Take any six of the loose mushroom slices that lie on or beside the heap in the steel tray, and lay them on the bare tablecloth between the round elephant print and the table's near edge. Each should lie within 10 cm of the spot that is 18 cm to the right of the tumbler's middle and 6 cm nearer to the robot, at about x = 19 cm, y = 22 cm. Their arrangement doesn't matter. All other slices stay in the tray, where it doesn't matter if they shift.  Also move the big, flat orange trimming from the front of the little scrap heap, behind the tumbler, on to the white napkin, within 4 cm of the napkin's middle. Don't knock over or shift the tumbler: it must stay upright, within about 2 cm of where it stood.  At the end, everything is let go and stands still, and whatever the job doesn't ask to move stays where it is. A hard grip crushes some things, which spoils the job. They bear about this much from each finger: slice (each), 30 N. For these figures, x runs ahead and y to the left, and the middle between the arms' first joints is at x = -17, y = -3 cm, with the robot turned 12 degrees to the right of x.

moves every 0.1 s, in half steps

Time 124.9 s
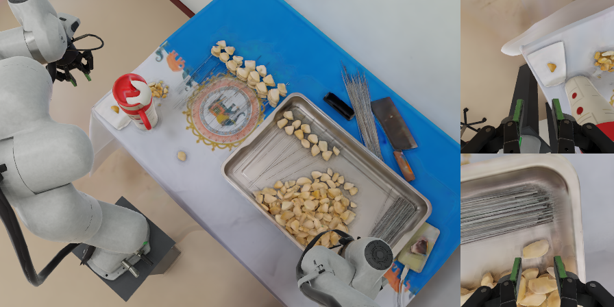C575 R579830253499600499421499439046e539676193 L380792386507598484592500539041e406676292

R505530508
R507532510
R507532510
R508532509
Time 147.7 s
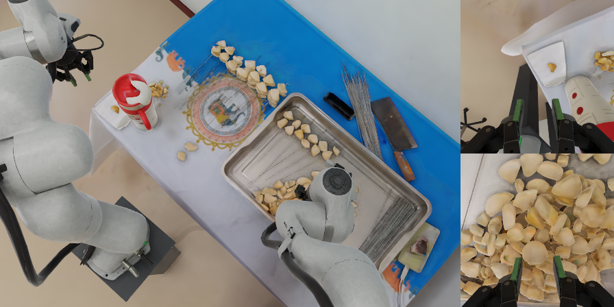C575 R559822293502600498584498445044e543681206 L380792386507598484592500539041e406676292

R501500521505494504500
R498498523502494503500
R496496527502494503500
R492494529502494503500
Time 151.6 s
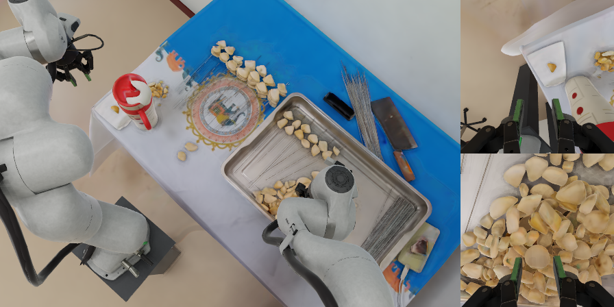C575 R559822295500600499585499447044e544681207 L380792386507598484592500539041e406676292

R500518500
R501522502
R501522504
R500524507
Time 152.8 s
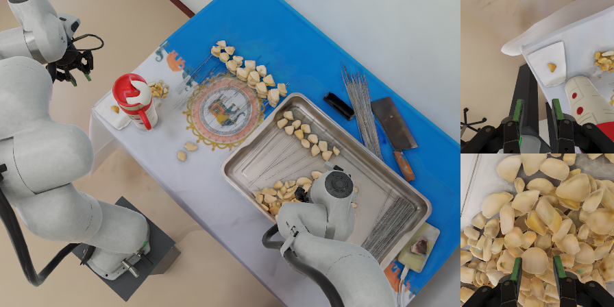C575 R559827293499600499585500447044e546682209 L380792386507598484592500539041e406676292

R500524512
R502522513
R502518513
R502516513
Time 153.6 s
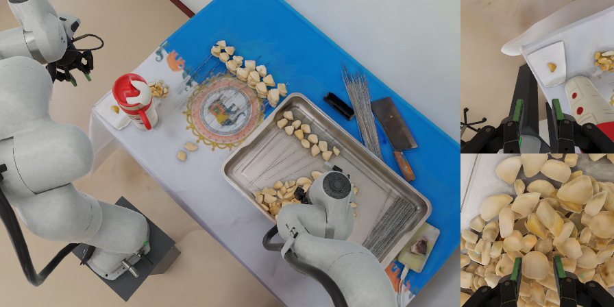C575 R559828294500600500585499447044e547683210 L380792386507598484592500539041e406676292

R501510509
R501510509
R501510509
R501506509
R501502509
R501502509501500502490
R501502509501500502490
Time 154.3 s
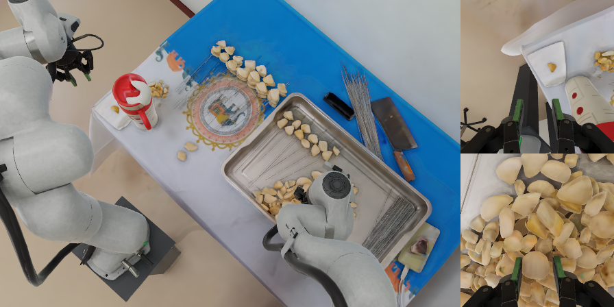C575 R559828294501600500585499447039e547683210 L380792386507598484592500539041e406676292

R500504507501500502491
R501504504
R501504504
R501504504
R501504504
R501504504
R501504504
R501504504
R501504504
R501504504
R501504504501500502505
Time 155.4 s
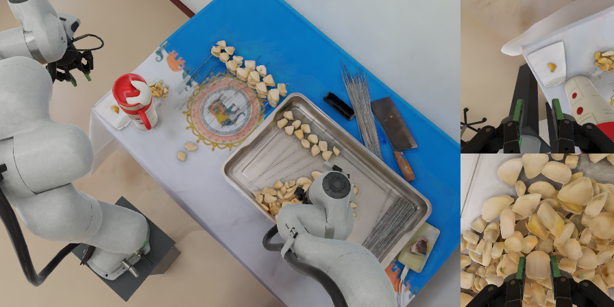C575 R559828294501600500585500447034e547683210 L380792386507598484592500539041e406676292

R501504504501500502505
R501504504501500502505
R497504507
R495502508501500502494
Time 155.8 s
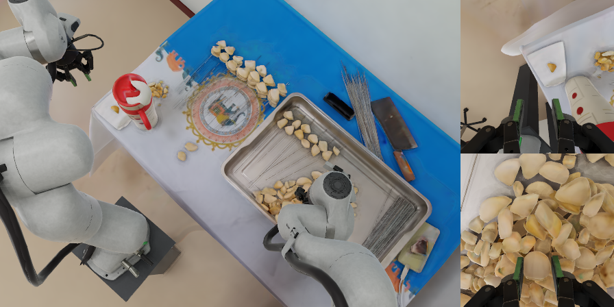C575 R559828294501600500585499447039e547683210 L380792386507598484592500539041e406676292

R495502508501500502494
R497504507501500502495
R501504504
R501504504
R501504504
R501504504
R501504504
R501504504
R501504504
R501504504
R501504504
R501504504501500502505
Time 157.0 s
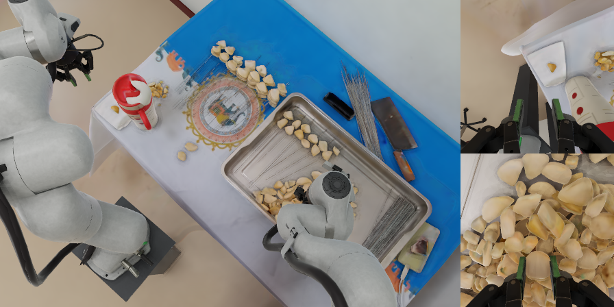C575 R559828294501600500585500447034e547683210 L380792386507598484592500539041e406676292

R501504504501500502505
R501504504
R497502507
R497502507501500502494
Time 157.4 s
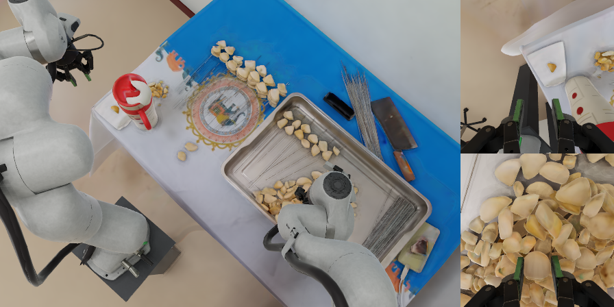C575 R559828294501600500585500447038e547683210 L380792386507598484592500539041e406676292

R497502507501498502494
R497502507501500502495
R499504503
R499504503
R499504503
R499504503
R499504503
R499504503
R499504503
R499504503
R499504503
R499496503
R499488503
R499474503
R499462503
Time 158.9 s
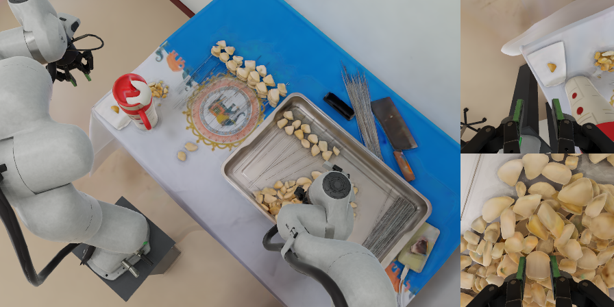C575 R559828294501600501585500447034e547683210 L380792386507598484592500539041e406676292

R499446503
R499434498
R501442490
R500454486
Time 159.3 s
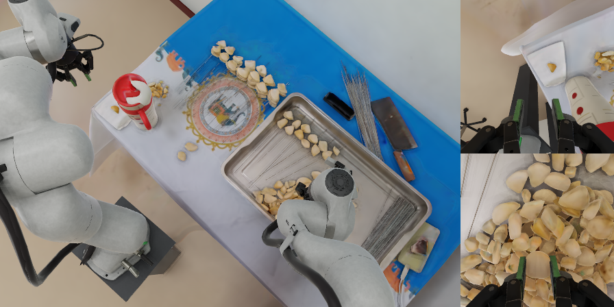C575 R559823297500600503584501446034e545682208 L380792386507598484592500539041e406676292

R498466482
R497476481496496501500
R497480481496496501500
R497480481496496501500
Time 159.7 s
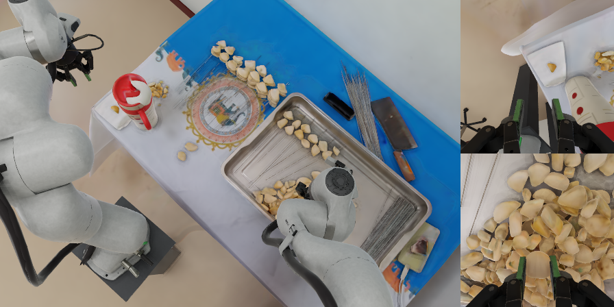C575 R559822297500600502585501447034e544681207 L380792386507598484592500539041e406676292

R499482484
R501486487
R501492490
R499498491
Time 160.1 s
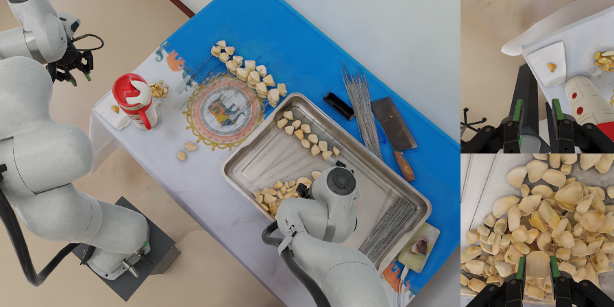C575 R559819295500600501585500448034e542680205 L380792386507598484592500539041e406676292

R499502496
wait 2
R501502504
R501502504
R501502504
R501502504
R501502504
R501502504
R501502504
R501502504
R501502504
R501502504
R501502504
R501502504
R474494512501502502500
R447484521500504500500
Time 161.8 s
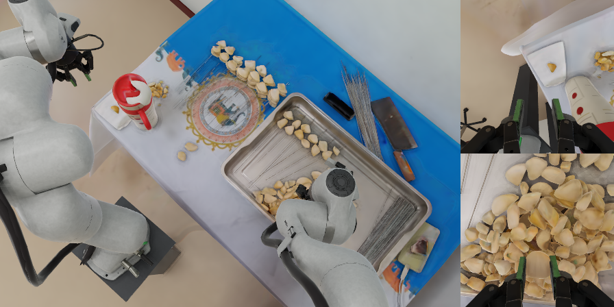C575 R559819294500600501585500448034e542680204 L380792386507598484592500539041e406676292

R420484528500506500500
R403486530498508501500
R397490529498508501500
R399494525496508501500
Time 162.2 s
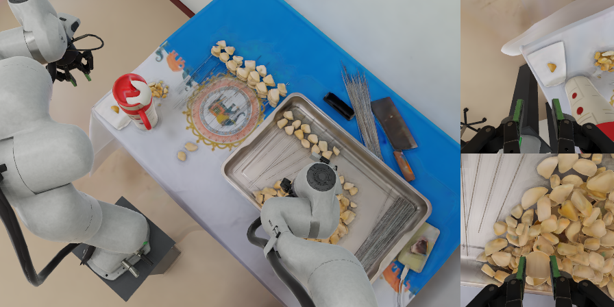C575 R545817299500600503584502446034e539680205 L380792386507598484592500539041e406676292

R404498524496508501500
R407500525494508499500
R407502525494508499500
R409502526493508497500
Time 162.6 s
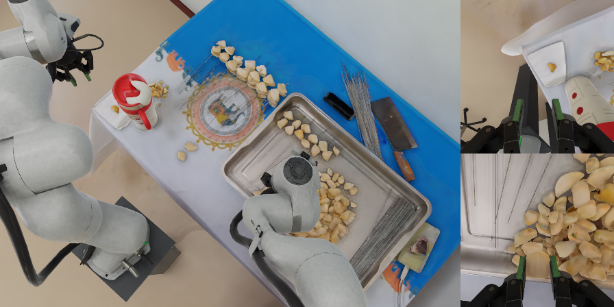C575 R530817303498600503583503444034e537681208 L380792386507598484592500539041e406676292

R409502526493508497500
R410504527493508497500
R410504527495506496500
R410504527494506494500
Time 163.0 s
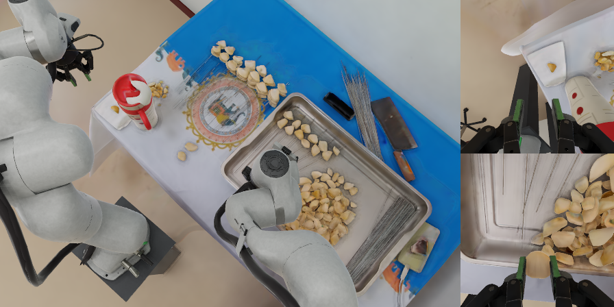C575 R516817307497600503581504441034e536683212 L380792386507598484592500539041e406676292

R410504527494506494500
R410504527494508494500
R411504529494508494500
R414504530494508494500
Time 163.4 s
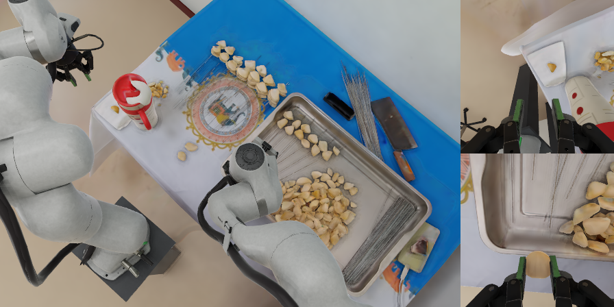C575 R502817311497600502579504439034e534685218 L380792386507598484592500539041e406676292

R414504530494506494500
R415506531496506493500
R415506531496508493500
R416508533496508493500
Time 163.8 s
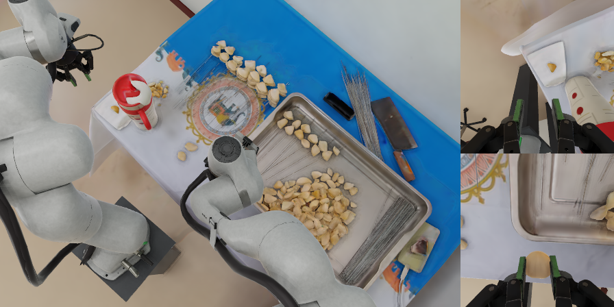C575 R488817315496600502578504437034e531689223 L380792386507598484592500539041e406676292

R418508532496508493500
R419508534497508492500
R419512534496508491500
R418516535496508491500
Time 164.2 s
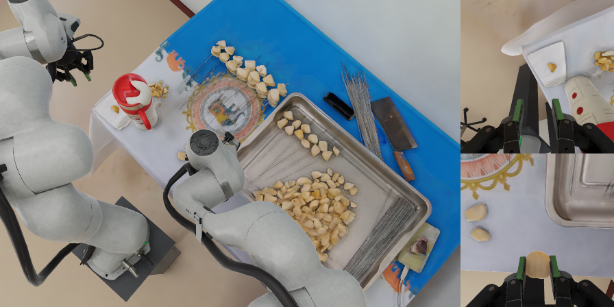C575 R476817319496600502576504436034e528692228 L380792386507598484592500539041e406676292

R418522535496508491500
R418528535497506492500
R420536535497506492500
R425544535496504491500
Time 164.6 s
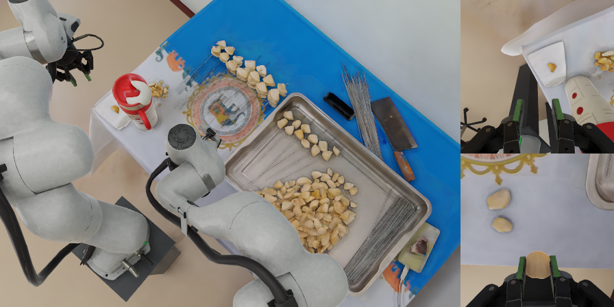C575 R462820322495600501575504434034e523698234 L380792386507598484592500539041e406676292

R429552534498504489500
R435554533498504489500
R454546528499502491500
R465544523499502491500
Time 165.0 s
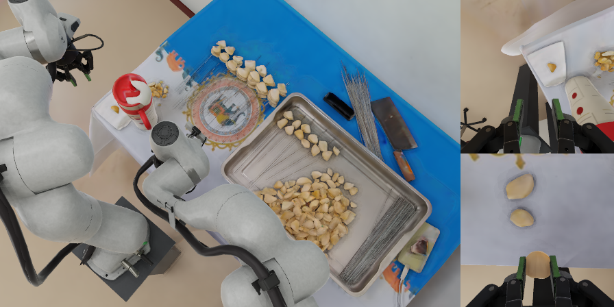C575 R450827326495600500575504434034e517707241 L380792386507598484592500539041e406676292

R477540520501502490500
R483536518500504488500
R485532514500504488500
R489524512500502488500
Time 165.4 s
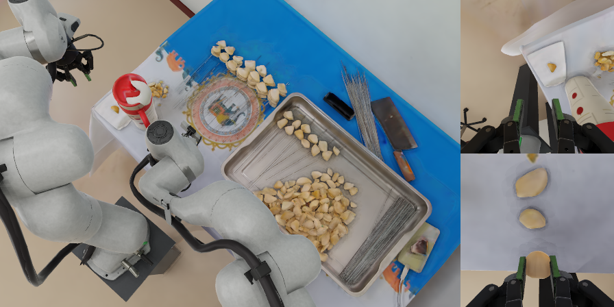C575 R446832328495600500575504434034e514712244 L380792386507598484592500539041e406676292

R494522509501502490500
R500520507501502490500
R503522505501502490500
R505524504502502489500
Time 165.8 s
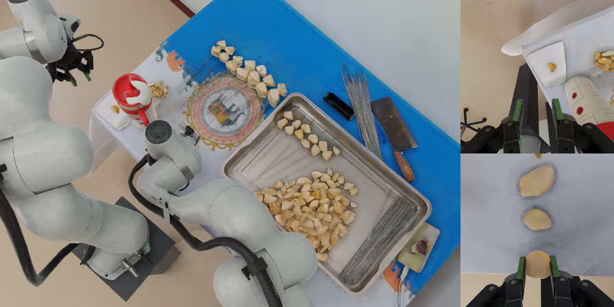C575 R445834328495600499575503434034e513714245 L380792386507598484592500539041e406676292

R503524505502502489500
R503520505502502489500
R502514506502502489500
R503510505503502491500
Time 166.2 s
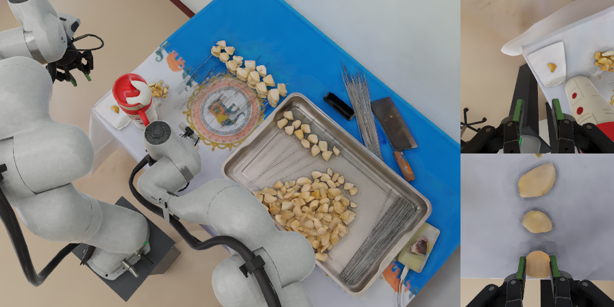C575 R445836328496600499575503434034e512716246 L380792386507598484592500539041e406676292

R505506504503502491500
R505504504502502492500
R505504504502502492500
R504504502502502492500
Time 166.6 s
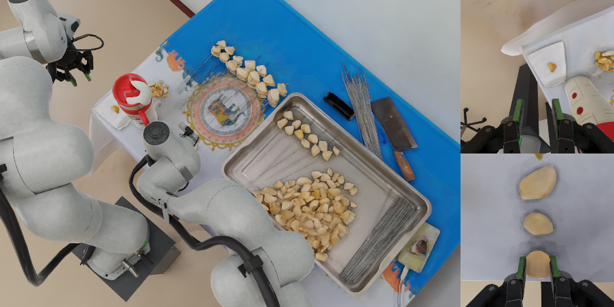C575 R445837329497600500574502433034e512716246 L380792386507598484592500539041e406676292

R504504499500502493500
hold
hold
hold
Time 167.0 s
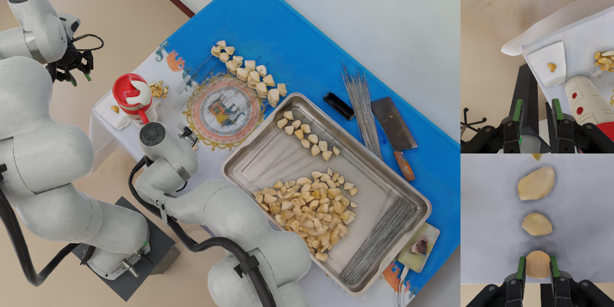C575 R445837329500600500574500433034e510717246 L380792386507598484592500539041e406676292

hold
hold
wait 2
R499498498500500500509
R499498498500500500509
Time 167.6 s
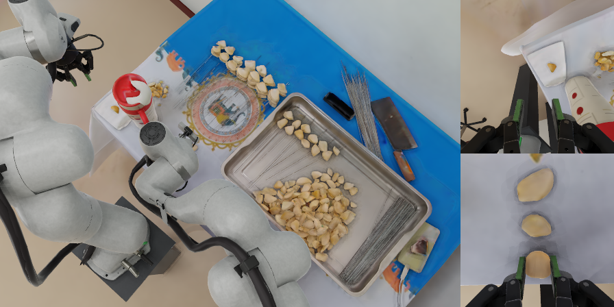C575 R445837329500600500574500433039e510716246 L380792386507598484592500539041e406676292

R504470495500500500508
R508442495
R531426482498502501500
R552418471497504499500
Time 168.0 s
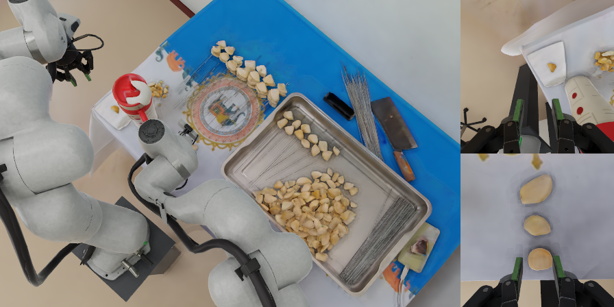C575 R447832330501600501574500432043e511714244 L380792386507598484592500539041e406676292

R573428455496506501500
R587440439494506502500
R592454428491504501500
R594460424492504503500
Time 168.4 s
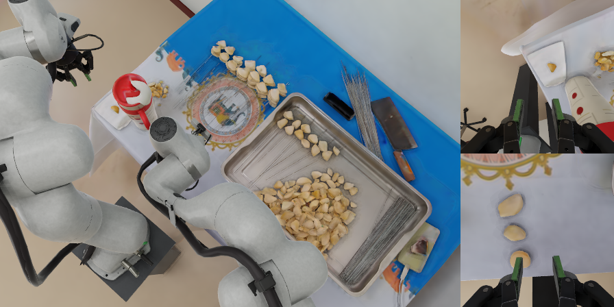C575 R458825327503600500571498429043e517705240 L380792386507598484592500539041e406676292

R594468424494504502500
R594472424494504502500
R592476426
R589480428498504504500
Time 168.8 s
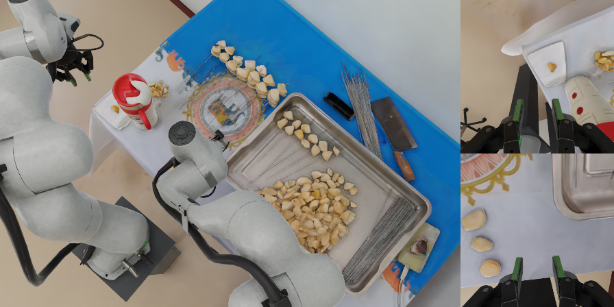C575 R472822320505600496568493427043e522698234 L380792386507598484592500539041e406676292

R588484430499504506500
R588486430501504504500
R589486432501504504500
R591486434501504504500
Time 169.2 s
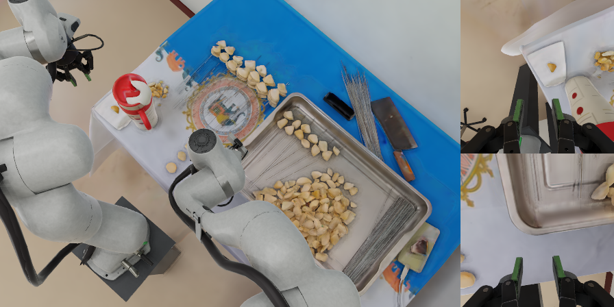C575 R485821313506600494566491425043e526692227 L380792386507598484592500539041e406676292

R592484436501504504500
R590484437501504504500
R591486438501504502490
R591486438501504502490
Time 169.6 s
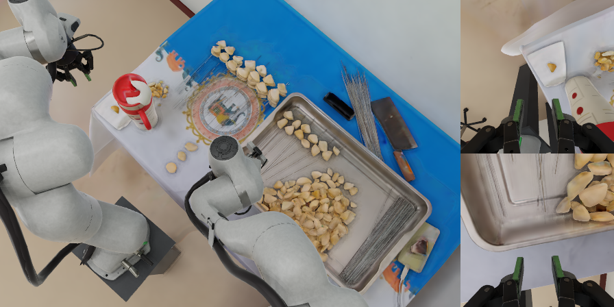C575 R499820307507599491563489424037e529687221 L380792386507598484592500539041e406676292

R589486439502504503493
R588486440502506503500
R589486439502506503500
R589488442502506503500
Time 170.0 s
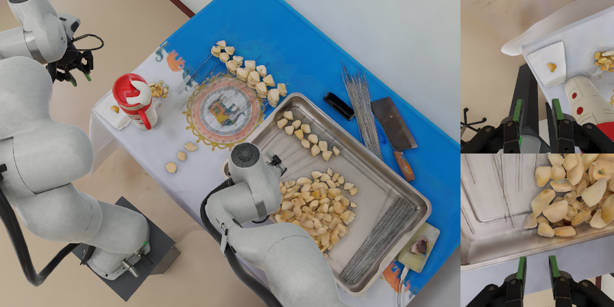C575 R512819300508599489560486422033e531684215 L380792386507598484592500539041e406676292

R589488442502504503500
R587488443504504502500
R560490456505502504500
R554490458505502504500
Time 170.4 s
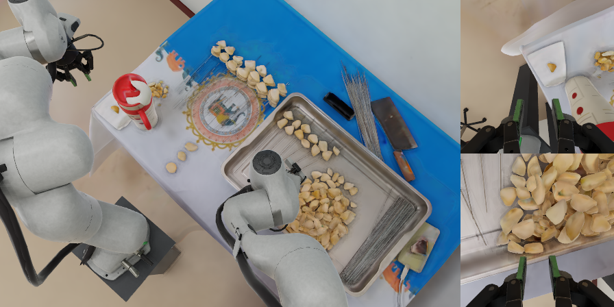C575 R524818295509599488558485420033e532681210 L380792386507598484592500539041e406676292

R546492461505502504500
R547494462505502504500
R537496469505502504500
R530500473505500504500
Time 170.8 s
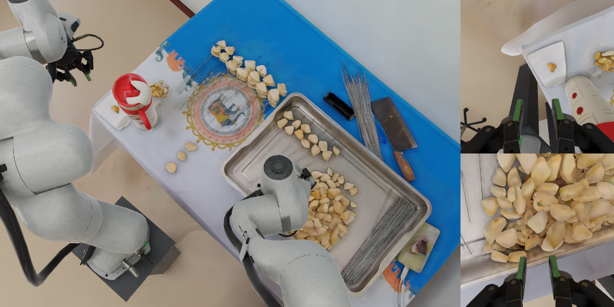C575 R531818291509599487557484419033e532680207 L380792386507598484592500539041e406676292

R522506476505500504500
R521508477506500506500
R520508480506500506500
R521508481505500504500
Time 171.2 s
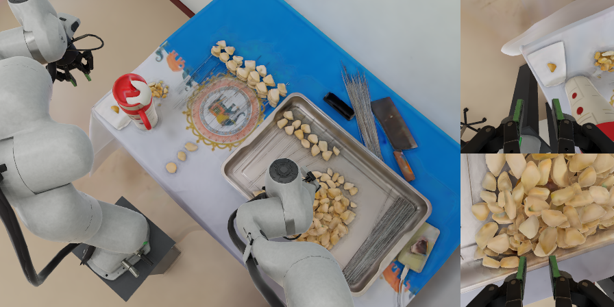C575 R534820289509599486556484419033e533680206 L380792386507598484592500539041e406676292

R520506482505498504500
R518506484507498503500
R516506485507498503500
R513504487507498503500
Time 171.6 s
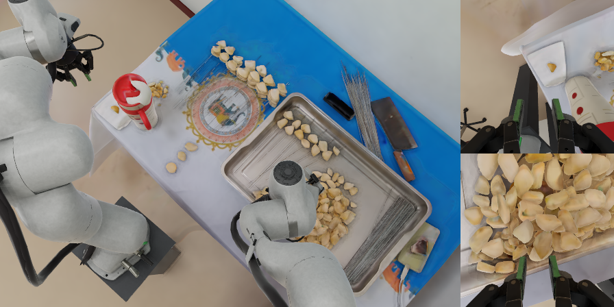C575 R536821288509599486555484418033e533680206 L380792386507598484592500539041e406676292

R511502488507498503500
R508500490507498503500
R506498491507496503500
R506498491507496503500
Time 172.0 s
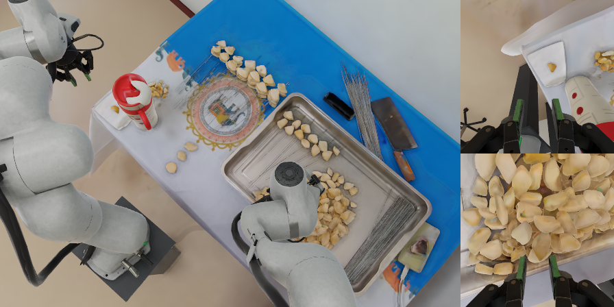C575 R537821287508599487556484418033e534680206 L380792386507598484592500539041e406676292

R506498491507496503500
R505498490
R502496492
R497496495
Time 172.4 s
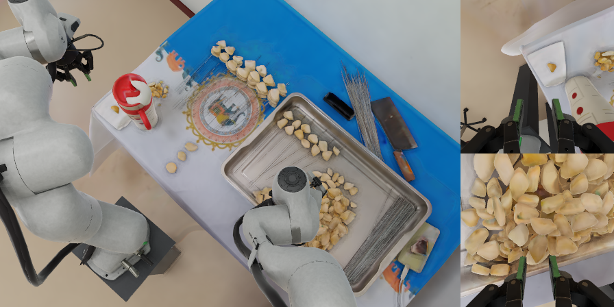C575 R538821286508599489557486419033e533679204 L380792386507598484592500539041e406676292

R494496499
R496498501
R495502503
R495502503
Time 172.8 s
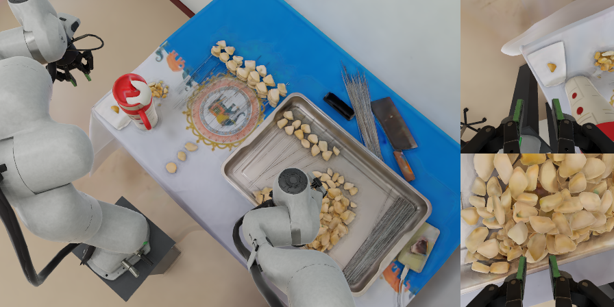C575 R538820286508599490557487419033e533679203 L380792386507598484592500539041e406676292

R497504502
R497504502
R499504503
R499504503
R499504503
R499504503
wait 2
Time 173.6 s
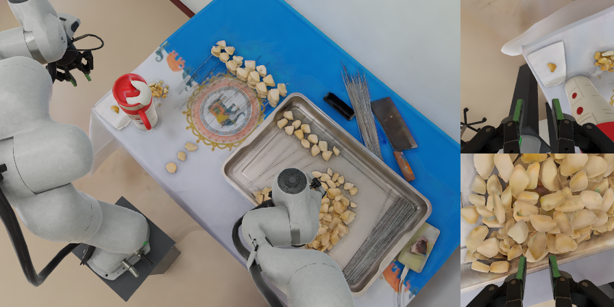C575 R537821286508599489557487419033e533679203 L380792386507598484592500539041e406676292

R501500504
R501500504
R502498506
R501498504
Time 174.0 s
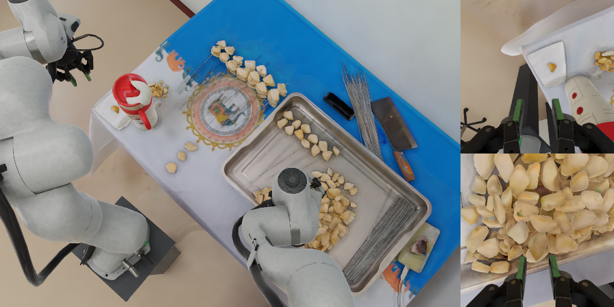C575 R537821286507599489557487419033e533679204 L380792386507598484592500539041e406676292

hold
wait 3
R502506499
R503512498497502499500
R503514498
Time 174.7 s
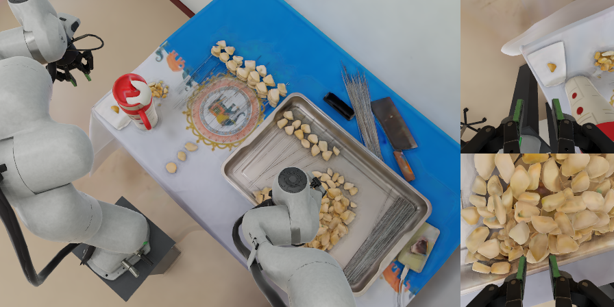C575 R537821286507599489557487419033e533679204 L380792386507598484592500539041e406676292

R506516498
R507518500
R508516502
R508518502
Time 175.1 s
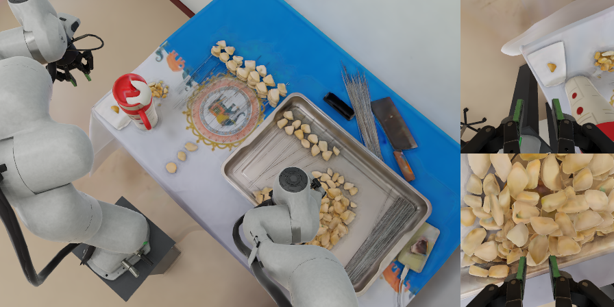C575 R537824286506599488556486418033e534680206 L380792386507598484592500539041e406676292

R508518502
R510516501
R510514501
R512512500501498494500
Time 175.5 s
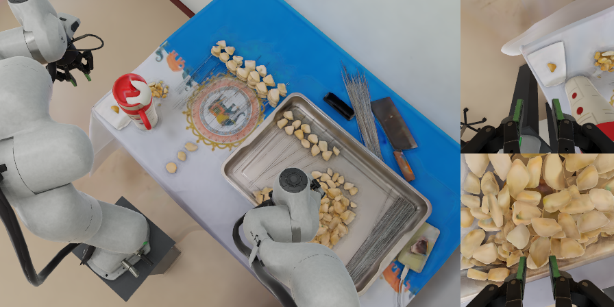C575 R537826286505599488556487418033e535680208 L380792386507598484592500539041e406676292

R513512501501498494500
R513510501501498494500
R513510501
R514510500
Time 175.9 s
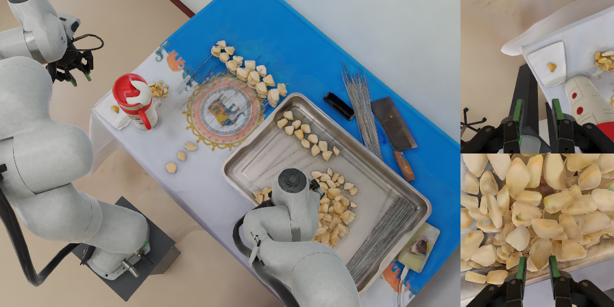C575 R537827286506599487556486418033e535681209 L380792386507598484592500539041e406676292

R514512500
R514508500
R512506500
R512504500
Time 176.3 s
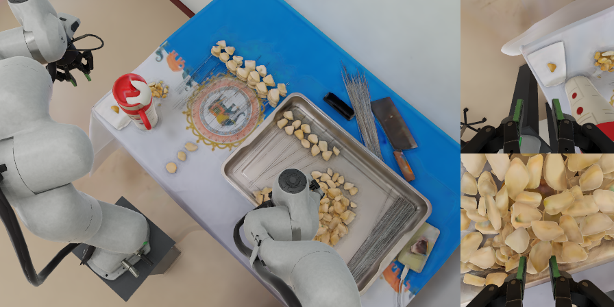C575 R537828285506599487556486418033e536681210 L380792386507598484592500539041e406676292

R513502501
R513502501501498494500
R513502501
R509502499
R504502499
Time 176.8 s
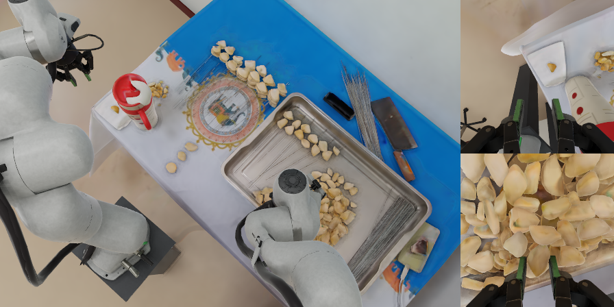C575 R539828286507599488556486419033e536681210 L380792386507598484592500539041e406676292

hold
hold
hold
hold
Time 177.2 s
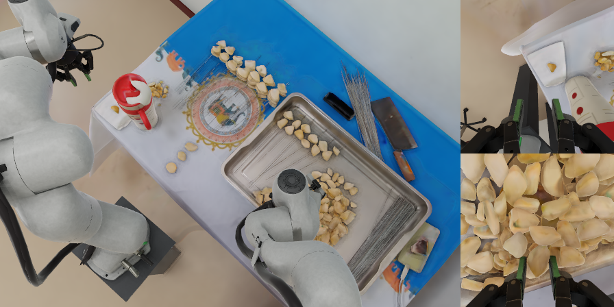C575 R539828286508599488556485419033e536681210 L380792386507598484592500539041e406676292

hold
R499500498500500500491
R499500498500500500491
R499500498500500500493
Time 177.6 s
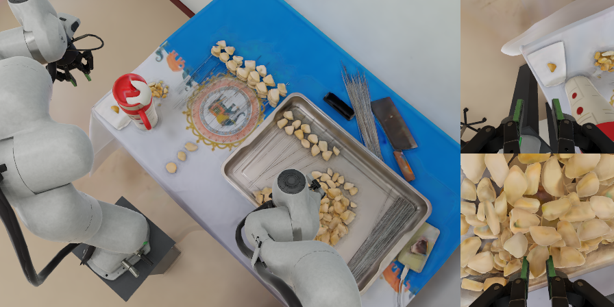C575 R539828286508599488556485419025e536681210 L380792386507598484592500539041e406676292

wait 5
R496492498
R495484496
R492470495
R492458495
R491444494
